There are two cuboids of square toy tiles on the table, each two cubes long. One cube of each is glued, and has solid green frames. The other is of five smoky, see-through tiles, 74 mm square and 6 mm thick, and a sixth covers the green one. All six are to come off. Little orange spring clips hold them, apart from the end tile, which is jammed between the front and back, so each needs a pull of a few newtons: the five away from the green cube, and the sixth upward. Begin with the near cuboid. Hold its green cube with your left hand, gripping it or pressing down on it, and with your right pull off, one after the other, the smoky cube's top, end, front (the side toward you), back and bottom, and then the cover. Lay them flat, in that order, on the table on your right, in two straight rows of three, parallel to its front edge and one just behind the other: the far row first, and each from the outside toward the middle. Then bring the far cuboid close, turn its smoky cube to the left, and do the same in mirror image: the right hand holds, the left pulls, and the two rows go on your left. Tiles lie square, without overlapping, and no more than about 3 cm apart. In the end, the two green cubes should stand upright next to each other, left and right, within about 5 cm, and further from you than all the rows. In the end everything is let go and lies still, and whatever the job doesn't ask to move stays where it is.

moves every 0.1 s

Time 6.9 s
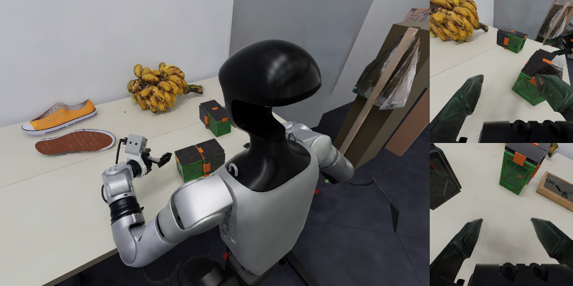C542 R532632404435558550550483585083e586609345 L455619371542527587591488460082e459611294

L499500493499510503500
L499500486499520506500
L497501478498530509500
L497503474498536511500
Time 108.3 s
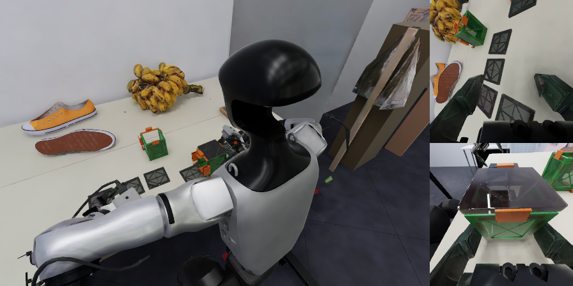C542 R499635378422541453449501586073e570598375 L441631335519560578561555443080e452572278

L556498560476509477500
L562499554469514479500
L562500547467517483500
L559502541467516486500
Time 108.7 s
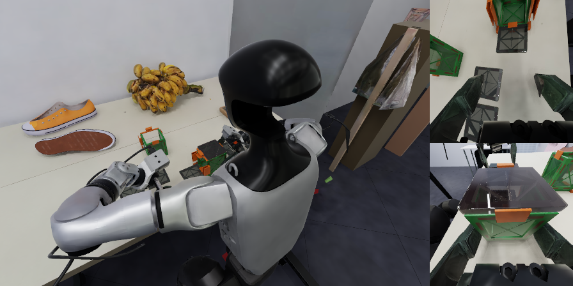C542 R499635378422541453449501586073e570598375 L463633355547575547557516419080e447578290

L547506531477510492500
L535510525487503497500
L529513521496501499500
L530512523
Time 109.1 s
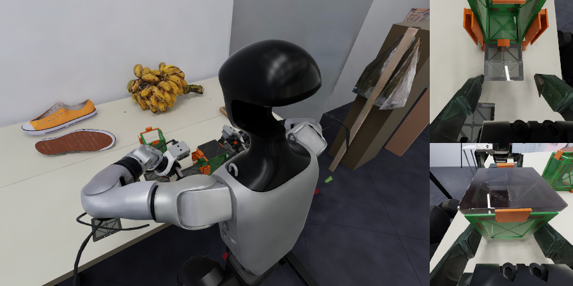C542 R499635378422541453449501586073e570598375 L476639363554579530552497415080e447585306

L519504518
L509497511
L505493507503501501500
L505493506503501501500
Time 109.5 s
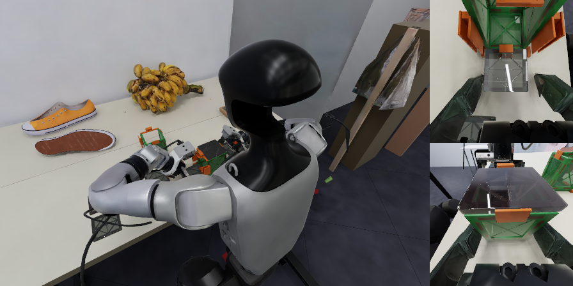C542 R499635378422541453449501586073e570598375 L478641365552579531553498416080e448587309

L505493506503501500500
L506492506503503499500
L506492506503502499500
L503493505
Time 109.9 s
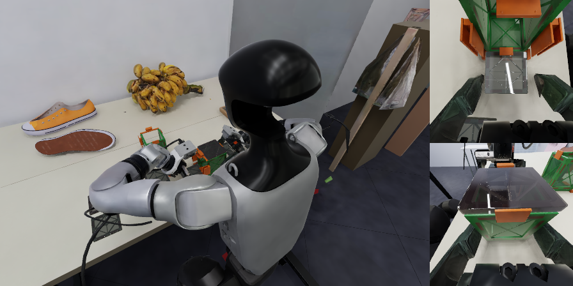C542 R499635378422541453449501586073e570598375 L479640366553579531553499415080e448587309

L502496503
L501498501
L500499501
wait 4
L500503501
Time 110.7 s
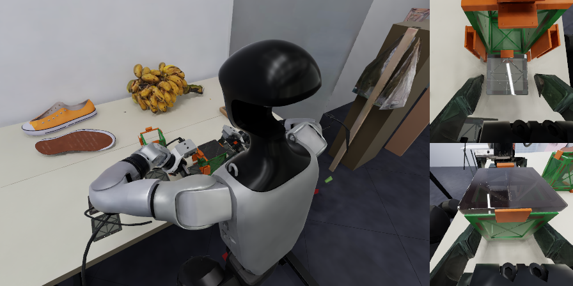C542 R499635379422541453449501586073e570598375 L480639366553578532552500415080e448587310

L501507501
L500510501
L499512499
L499510498
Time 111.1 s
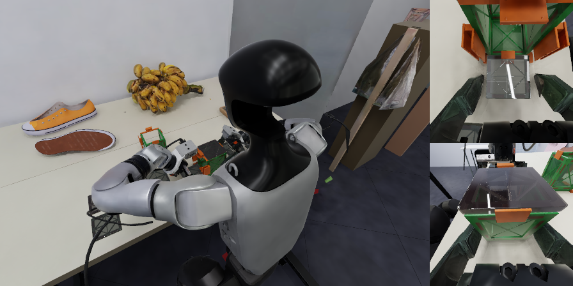C542 R499635379422541453449501586073e570598375 L480641367554578533553499415080e448588310

L499506498
L499504498499499501481
L499504498499499501481
L499504497498500500489
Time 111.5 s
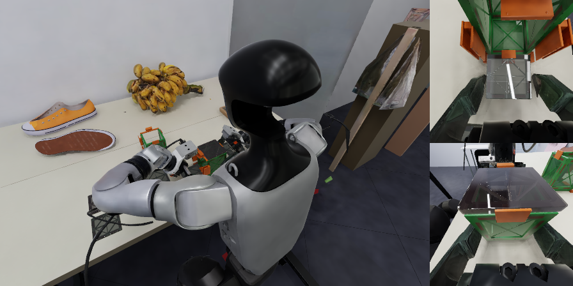C542 R499635379422541453449501586073e570598375 L480641367554578533553500415074e448589310

L499504497499500500489
L499504498499500500489
L494503495
L488503491
L485501488
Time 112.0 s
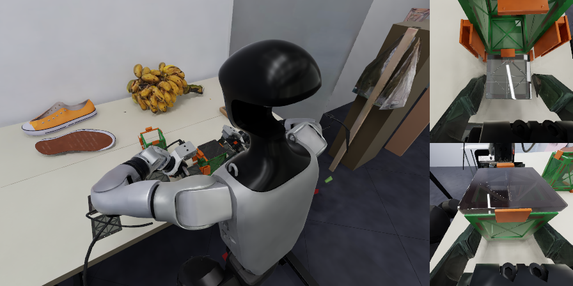C542 R499635378422541453449501586073e570598375 L479641366554577533552500415074e448588309

L481499487
L482490488
L484481490
L491483494
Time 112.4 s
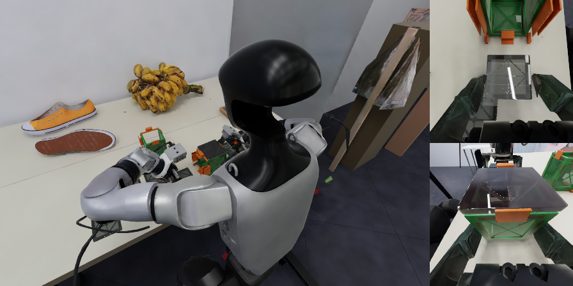C542 R499635378422541453449501586073e570598375 L472640362552579532554499416074e447586304

L499489500
L502494501
L501495502
L501495502
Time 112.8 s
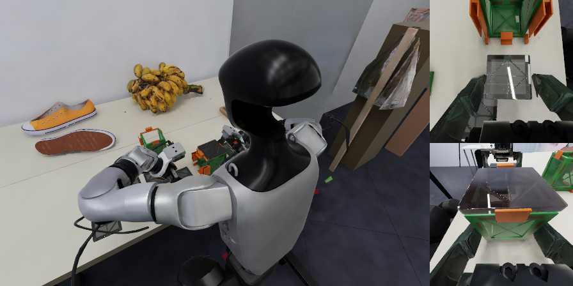C542 R499635378422541453449501586073e570598375 L471638361552579532553499415073e446585304

L500496502
L500497501
L500498501
hold
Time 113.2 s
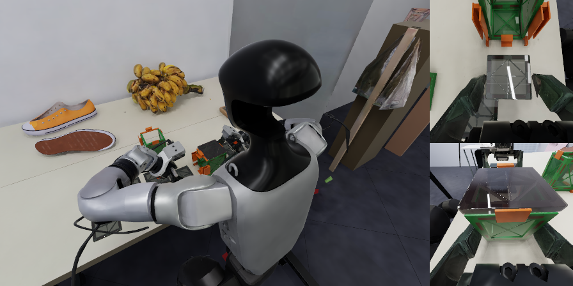C542 R499635378422541453449501586073e570598375 L471637361553578532553500415073e446584303

hold
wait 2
L490500491
L480499482
L467500469
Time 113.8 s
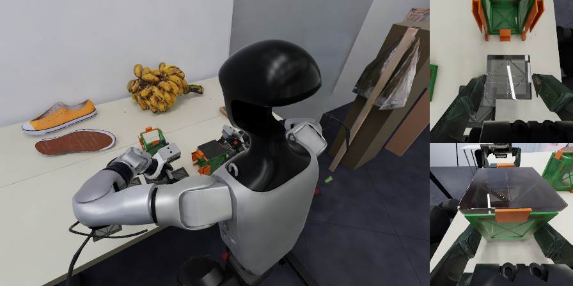C542 R499635378422541453449501586073e570598375 L467636357554578533553499415073e446583299

L459501460500502500490
L453501455
L452499455501504501490
L454499457501503501490
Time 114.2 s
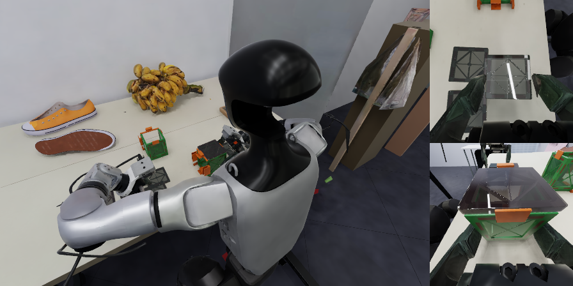C542 R499635378422541453449501586073e570598375 L451636342554578531551499414073e447581290

L455500458
L468506470
L479512482
L492518491
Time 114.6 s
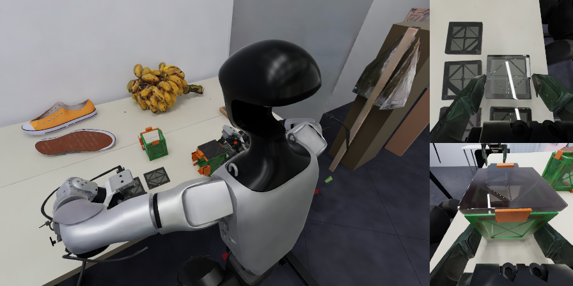C542 R499635378422541453449501586073e570598375 L441638333555578531549500413073e447584289

L495521494
L497515495
L498509494
L498506493497500500514
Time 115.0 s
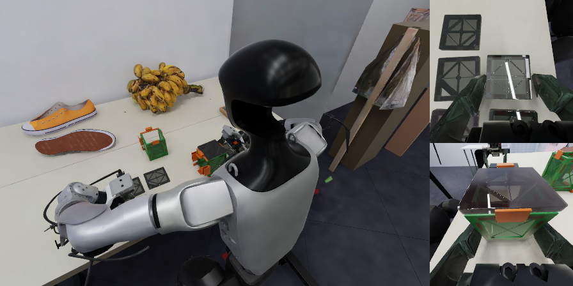C542 R499635378422541453449501586073e570598375 L441641333555577532549501413073e447587291

L499505494497500500509
L499505493497499500506
L499505494497498500500
L500504495
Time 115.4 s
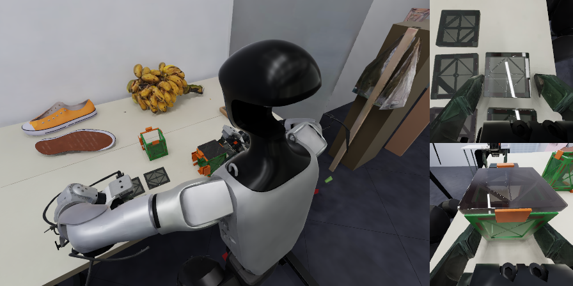C542 R499635378422541453449501586073e570598375 L440642333554578531550500413080e447587291

L500503496
L500493498
L500483498
L500485500
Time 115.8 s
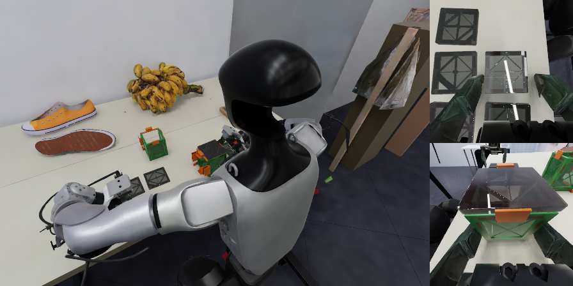C542 R499635378422541453449501586073e570598375 L440640331554579530550498414080e447585290

L502491503
L501496505
L500496505
L500496504
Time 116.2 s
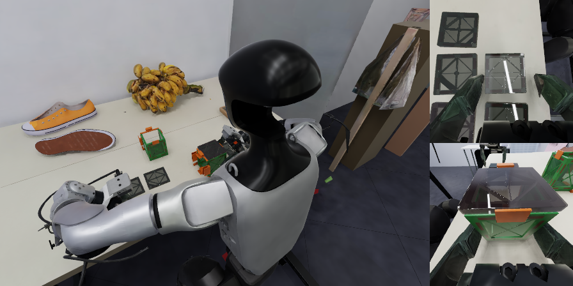C542 R499635378422541453449501586073e570598375 L440639331554579529550498413080e447584289

L501497504
L500498503
L499498502
hold
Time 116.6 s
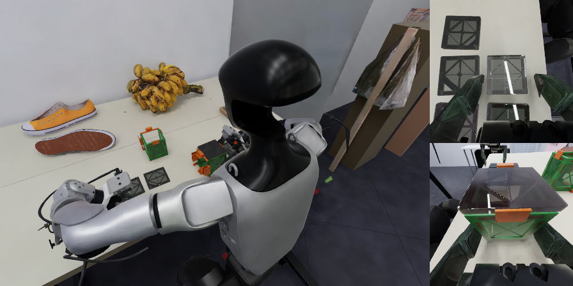C542 R499635378422541453449501586073e570598375 L440638332554578530550499413080e447584289

hold
hold
L510494509
L520488517
L536480528500500499500
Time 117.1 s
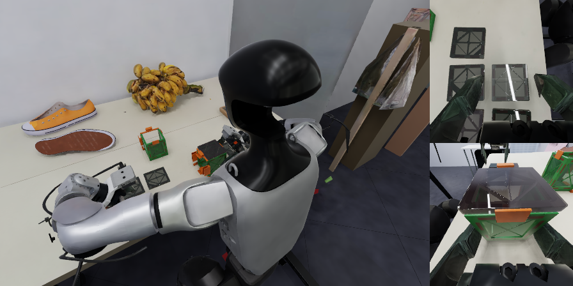C542 R499635378422541453449501586073e570598375 L444635336554578532551500414080e447581289

L545476535
L552473540499499498500
L553471541
L554471541
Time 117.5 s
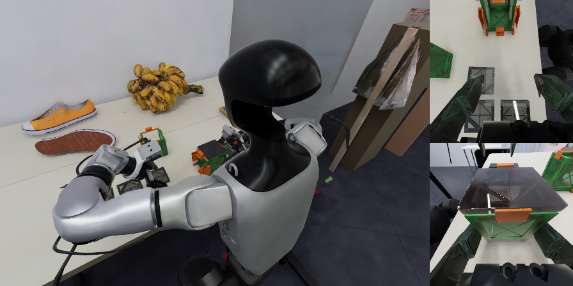C542 R499635378422541453449501586073e570598375 L461624352555577533551501414080e446577293

L553470541498498499500
L552475540498497499500
L551480539499497499500
L548493535
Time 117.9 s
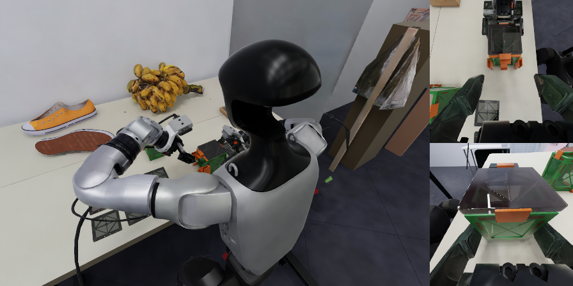C542 R499635378422541453449501586073e570598375 L481615367556576533551500414080e447577308

L544502531
L537508527
L531508525
L516504517
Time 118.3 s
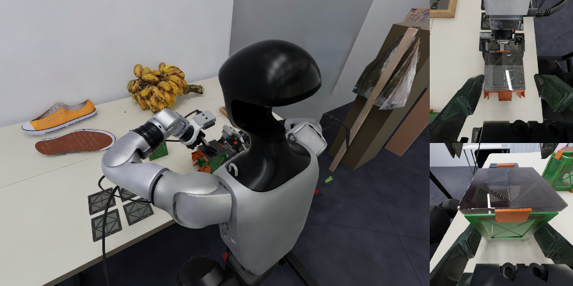C542 R499635378422541453449501586073e570598375 L496618375556576532551498414080e452579322

L505501509
L498499504
L500498503
L501498502
L501498502
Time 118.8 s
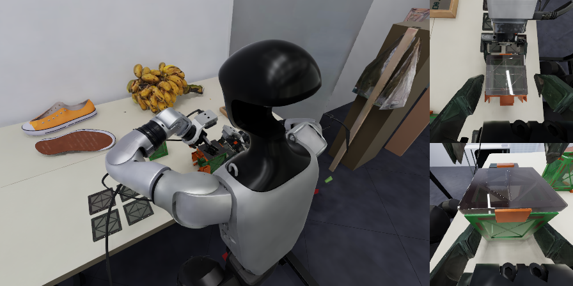C542 R499635378422541453449501586073e570598375 L496618376555577533553499415080e453580323

L501498502
L501498502
L500499501
hold
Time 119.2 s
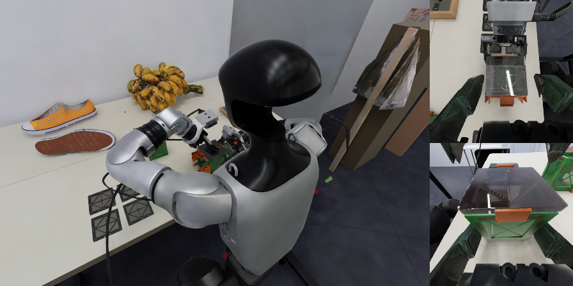C542 R499635378422541453449501586073e570598375 L497618377555576533552499415080e453580324

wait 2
L499504501
L499509502500499500500
L498513502
L499516500
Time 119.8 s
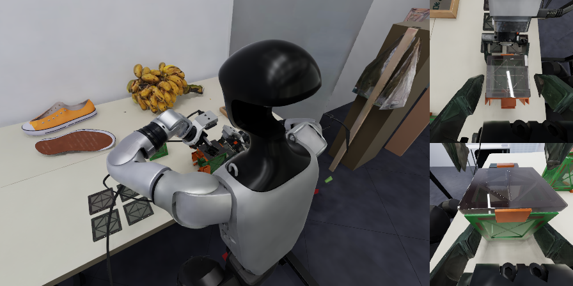C542 R499635378422541453449501586073e570598375 L496620377555576534553500415080e453581324

L499511500
L500506500
L500504499499500500481
L500504499499500500481
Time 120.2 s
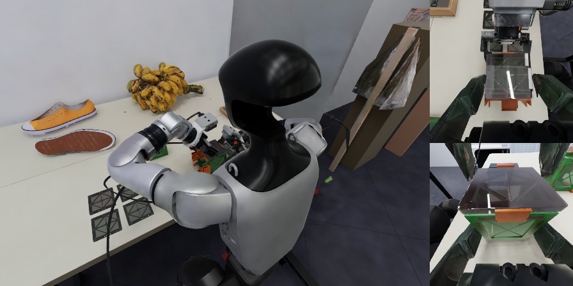C542 R499635378422541453449501586073e570598375 L496621377555576534553500415074e453582324

L500503499499500500489
L500503499499500500489
L500503499499500500489
L500497499
L500491499
L500482499
L499475500
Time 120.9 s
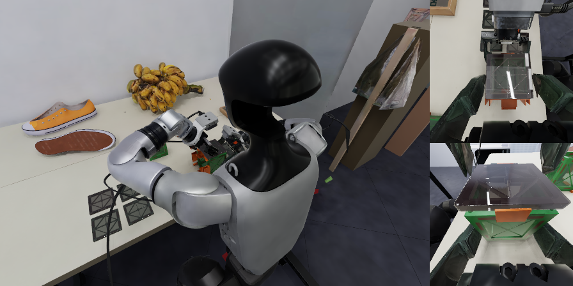C542 R499635378422541453449501586073e570598375 L496620377554577533553499415074e453581324

L499478501
L499488500
L499494500
L499494501
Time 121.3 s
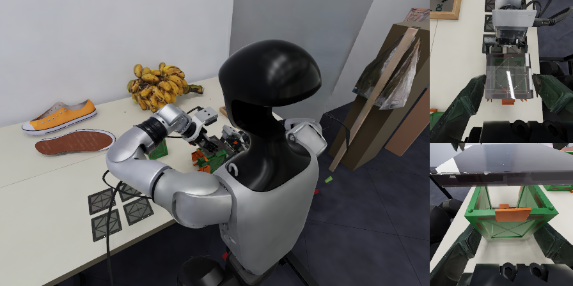C542 R499635378422541453449501586073e570598375 L496616377554577533553499415074e453578324

L500495501
L499495501
L500496501
L500497500
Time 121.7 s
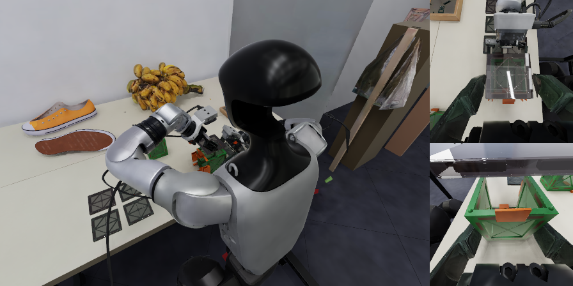C542 R499635378422541453449501586073e570598375 L496615377554577534553500415074e453578324

hold
hold
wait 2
L487501489
L475501478
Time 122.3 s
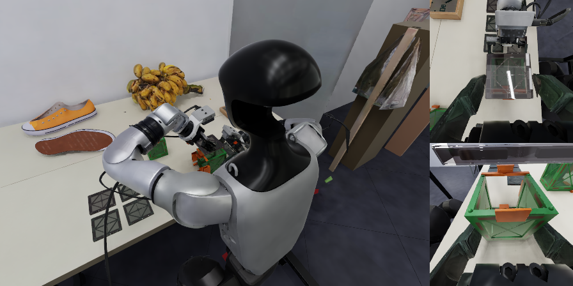C542 R499635378422541453449501586073e570598375 L492615375554577535555499416074e451577320

L463503464
L461504456
L458512455501503500490
L462520456501506500490
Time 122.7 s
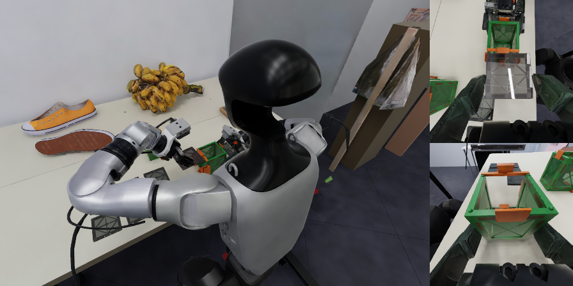C542 R499635378422541453449501586073e570598375 L476617360554576535557498418074e446577301

L465532460501506500490
L466541463501506500490
L469543467501505500490
L470541470501505501490
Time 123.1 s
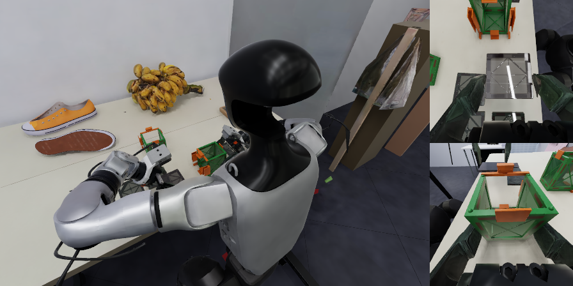C542 R499635378422541453449501586073e570598375 L464631348556576533552498415074e447579290

L480533479501504501490
L488527487
L497524493
L500524495
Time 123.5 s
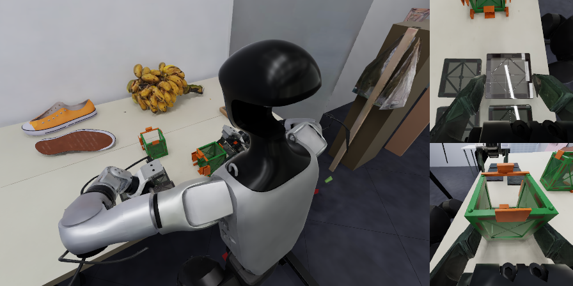C542 R499635378422541453449501586073e570598375 L460639344557576533549501413074e447583289

L501517495
L501510495
L501506495498500499514
L501505495498500499509
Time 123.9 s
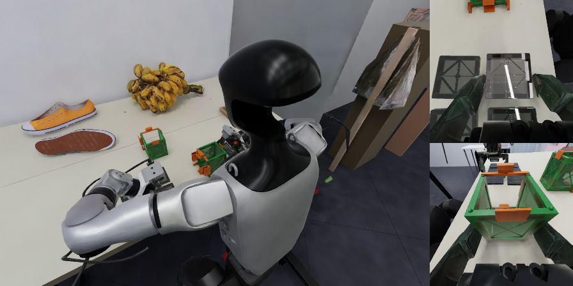C542 R499635378422541453449501586073e570598375 L459641344556576533549501413077e447584290

L502505495498500499506
L503505495
L502504495
L501503497
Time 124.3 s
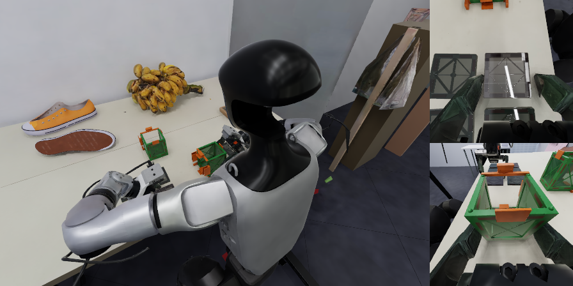C542 R499635378422541453449501586073e570598375 L460642343557576532550500413080e447584289

L500493498
L500483499
L501484501
L502490503
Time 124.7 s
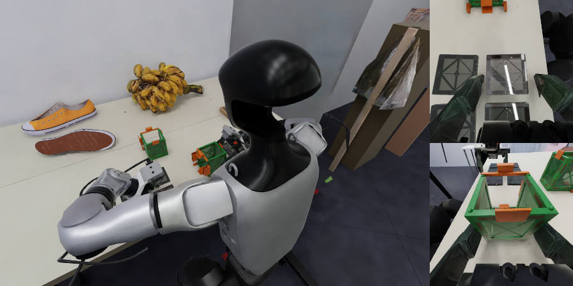C542 R499635378422541453449501586073e570598375 L459639343556577531550499413080e447582288

L501496502
L501496502
L500496502
L500496502
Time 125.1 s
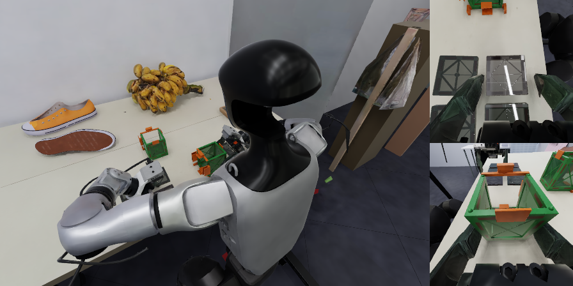C542 R499635378422541453449501586073e570598375 L460639343557576531550499413080e447582288

L500497502
L500498501
hold
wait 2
R498491501500502500490 L494490499
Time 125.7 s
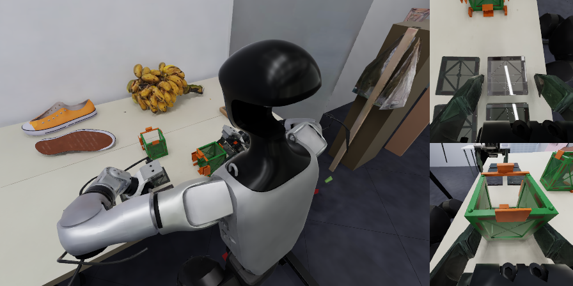C542 R499635379422541453449501586073e570597374 L460638343557576532550499413080e447582288

R497483501500503500490 L489479498
R489484507499514501490 L485472498
R478484512500523503490 L485470497
R470485516501531505490 L485473497
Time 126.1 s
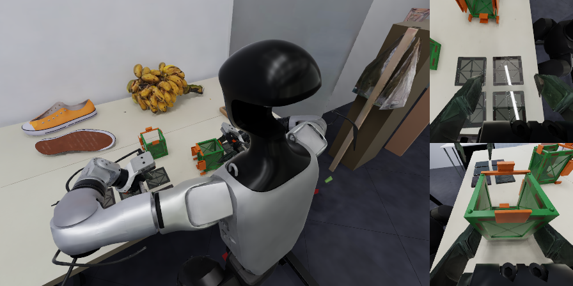C542 R497634383416545471469504595073e573595374 L455628342557576531549500413080e447578287

R469487518501534504490 L486475497
R469488519501535504490 L491486499
R468487519501535504490 L495494499
R468487518501536504490 L498499500
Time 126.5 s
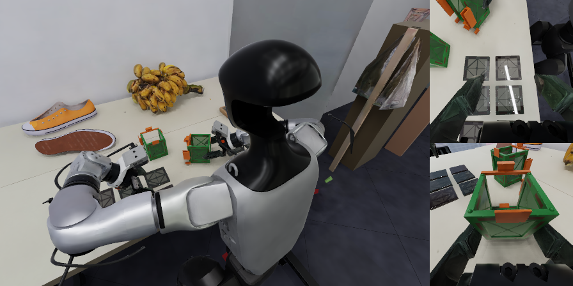C542 R488634390412547511514502599073e570598374 L453623342557576531549499413080e447576287

R470486520501536504490e471528498
R471486520502536504490e463530496
R473485524503537504490
R474487525503537502490
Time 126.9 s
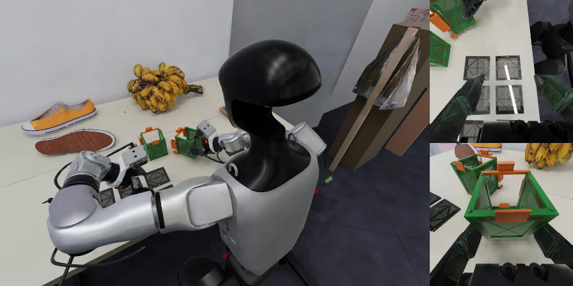C542 R478633397426546549555501583073e557608372 L452623342557576532549499413080e447576287

R474488527502537502490
R476491524502531502490
R479492522502526502490
R479492522503521503490
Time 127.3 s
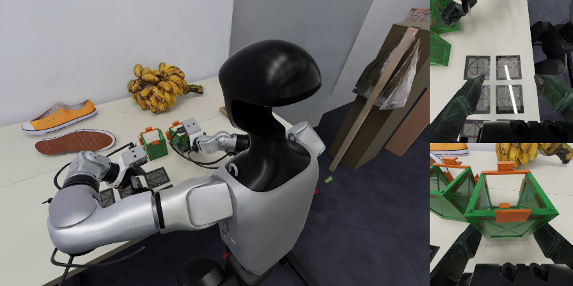C542 R470633404448547572581499559073e539611368 L452623342557576532550499413080e447576287

R477492519503516504490
R484491512503509504490
R491490506503504504490
R492492501503500504490
